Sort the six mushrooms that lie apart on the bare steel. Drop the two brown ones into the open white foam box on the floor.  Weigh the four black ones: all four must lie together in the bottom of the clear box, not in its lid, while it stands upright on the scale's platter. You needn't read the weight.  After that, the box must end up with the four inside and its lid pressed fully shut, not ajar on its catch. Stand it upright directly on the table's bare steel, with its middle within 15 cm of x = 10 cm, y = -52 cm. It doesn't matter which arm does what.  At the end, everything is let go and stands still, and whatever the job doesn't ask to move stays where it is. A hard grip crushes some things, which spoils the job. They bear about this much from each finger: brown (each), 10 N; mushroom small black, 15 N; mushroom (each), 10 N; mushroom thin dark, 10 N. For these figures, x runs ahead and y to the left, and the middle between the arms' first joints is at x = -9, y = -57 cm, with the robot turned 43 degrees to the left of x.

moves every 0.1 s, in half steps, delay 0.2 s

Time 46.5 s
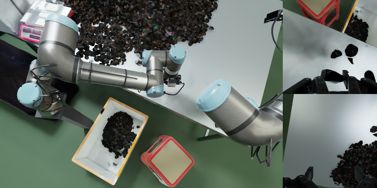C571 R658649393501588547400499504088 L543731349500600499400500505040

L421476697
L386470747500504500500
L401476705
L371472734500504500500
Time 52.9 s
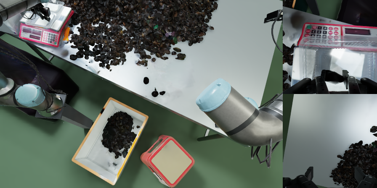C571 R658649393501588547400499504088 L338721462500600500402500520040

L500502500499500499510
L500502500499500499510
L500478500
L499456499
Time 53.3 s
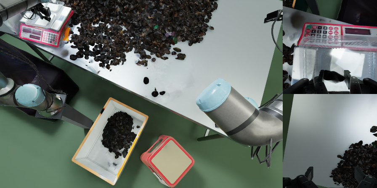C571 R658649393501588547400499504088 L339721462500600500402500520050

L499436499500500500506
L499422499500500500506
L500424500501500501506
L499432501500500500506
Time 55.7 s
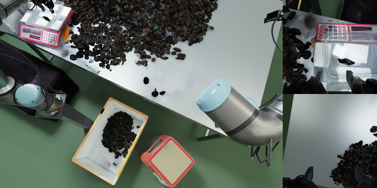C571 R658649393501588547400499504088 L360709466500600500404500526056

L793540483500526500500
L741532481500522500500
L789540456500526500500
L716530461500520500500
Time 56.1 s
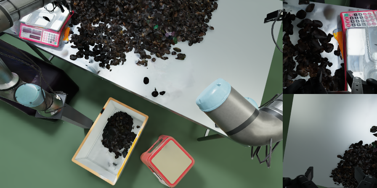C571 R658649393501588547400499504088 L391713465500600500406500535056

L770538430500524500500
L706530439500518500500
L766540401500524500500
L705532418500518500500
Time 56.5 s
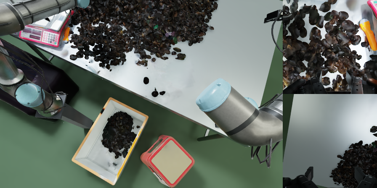C571 R658649393501588547400499504088 L421717459500600500410500544056

L761540372500524500500
L700532395500520500500
L751542345500526500500
L691532375500520500500
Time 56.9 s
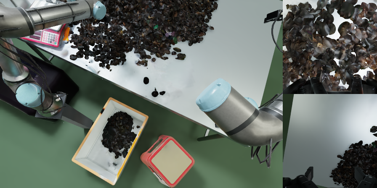C571 R658649393501588547400499504088 L445720448500600500414500551056

L735542320500524500500
L677532355500518500500
L714542298500524500500
L661532341500518500500
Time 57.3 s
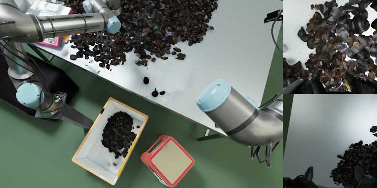C571 R658649393501588547400499504088 L472724431500600500419500559056

L687542285500524500500
L640532331500518500500
L660540277501524501500
L619530326500518503500
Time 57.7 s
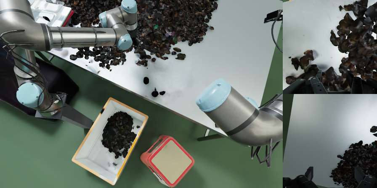C571 R658649393501588547400499504088 L493728409501600500424500566056

L632538280500522503500
L632542246500524500500
L605534289500520500500
L598538268500520500500
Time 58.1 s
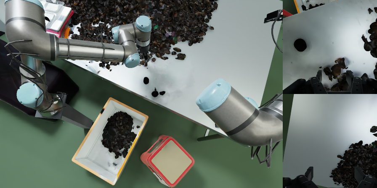C571 R658649393501588547400499504088 L511733381500600500431500573056

L584536268500520500500
L573536271500520500500
L558532293500518500500
L542526339500514500500
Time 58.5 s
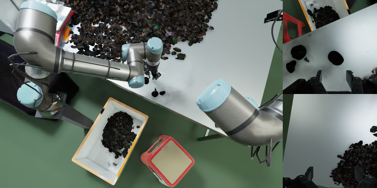C571 R658649393501588547400499504088 L521737357500600500437500578056

L526518394500508500500
L514512437
L508508468
L502504484
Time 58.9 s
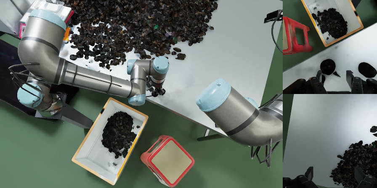C571 R658649393501588547400499504088 L526739338500600500441500581056

L502504493
L500502497
hold
hold
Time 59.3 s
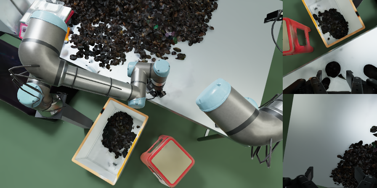C571 R658649393501588547400499504088 L526739336500600500441500581056

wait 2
L500524500
L500568500
L499590501
L496580501
L496558501
L496534501
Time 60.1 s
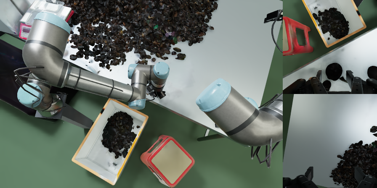C571 R658649393501588547400499504088 L527747336500600500441500581056

L497518500
L499508501
L499504501
hold
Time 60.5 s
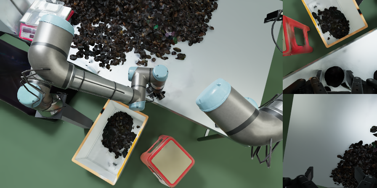C571 R658649393501588547400499504088 L526751336500600500441500581056

hold
hold
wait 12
L500500500500500500478
L500500500500500500478
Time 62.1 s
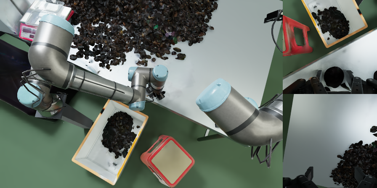C571 R658649393501588547400499504088 L526751337500600500441500581056

L500500500500500500478
hold
L500500500500500500490
hold
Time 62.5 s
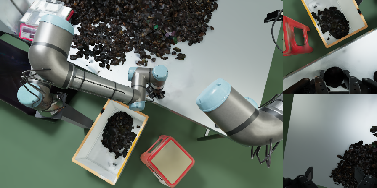C571 R658649393501588547400499504088 L526751337500600500441500581034

L497468500
L496436501
L486412508
L474396514
L470402518
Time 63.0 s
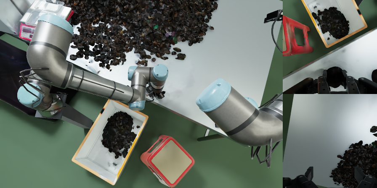C571 R658649393501588547400499504088 L526747337500600500441500581034

L467412521
L471432517
L477450514
L483470508
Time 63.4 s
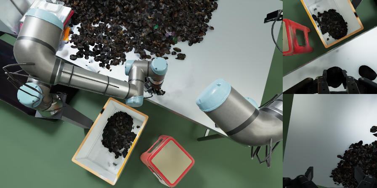C571 R658649393501588547400499504088 L523734339500600500441500581034

L489484505
L491492503
L494498503
L496500501
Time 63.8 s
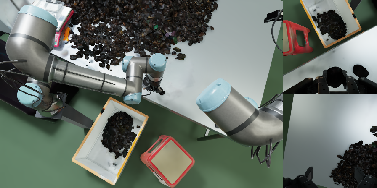C571 R658649393501588547400499504088 L521731340500600500441500581034

hold
hold
hold
hold
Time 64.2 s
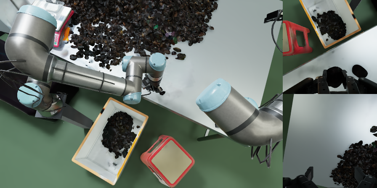C571 R658649393501588547400499504088 L521731340500600500441500581034

hold
L498500510
L492496538500498500500
L479492582500494500500
L463486637500490500500
L438480691500486500500
L409474745500482500500
L421478703500486500500
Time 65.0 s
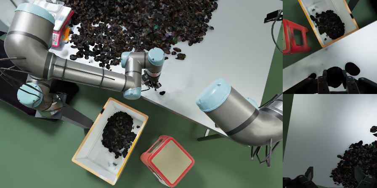C571 R658649393501588547400499504088 L518730351500600500439500579034

L392474733500482500500
L356470760500480500500
L377476712500484500500
L335472744500480500500
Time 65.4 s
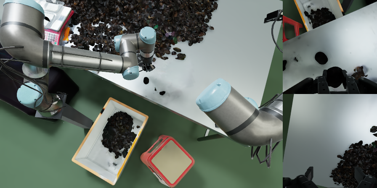C571 R658649393501588547400499504088 L507727379500600500434500575034

L372478678500484500500
L322474712500480500500
L359480659500486500500
L301474694500480500500
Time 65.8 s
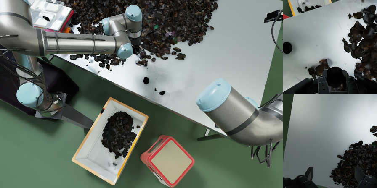C571 R658649393501588547400499504088 L489724406500600500428500570034

L342480648500486500500
L280472678500480500500
L326478633500484500500
L260472658500480500500
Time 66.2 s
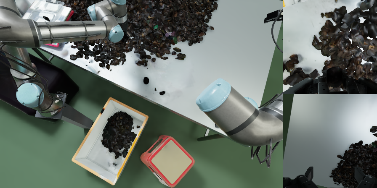C571 R658649393501588547400499504088 L468721427500600500423500564034

L312478616500484500500
L246474632500480500500
L302480595500484500500
L238474604500480500500
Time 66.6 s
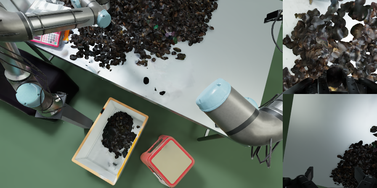C571 R658649393501588547400499504088 L439718446500600500418500558034

L297480575500484500500
L239474575500480500500
L297480552500484500500
L243476549500482500500
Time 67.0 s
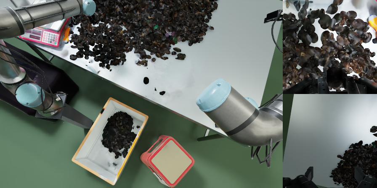C571 R658649393501588547400499504088 L415716455500600500415500552034

L304482531500486500500
L255478523500482500500
L223476507500480500500
L272480501500484500500
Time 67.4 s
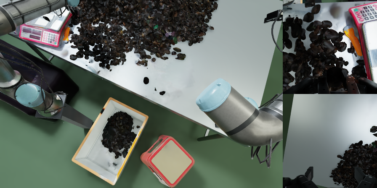C571 R658649393501588547400499504088 L384713461500600500411500545034

L253478487500482500500
L256478472500482500500
L254478460500482500500
L270480453500482500500
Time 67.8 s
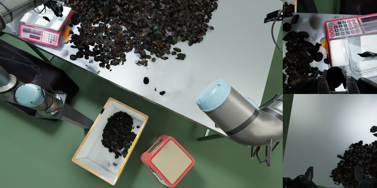C571 R658649393501588547400499504088 L358711461500600500408500539034

L308482452500484500500
L358488460500488500500
L410492473500492500500
L448496484
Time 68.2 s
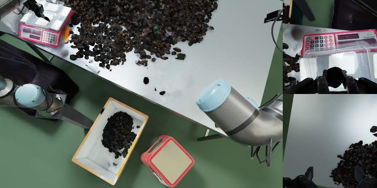C571 R658649393501588547400499504088 L330708455500600500405500532034

L475498491
L487498496
L496498499
hold
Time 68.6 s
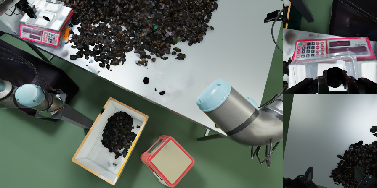C571 R658649393501588547400499504088 L325708454500600500405500530034

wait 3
L503530503
L504584501
L504612499
L504602496
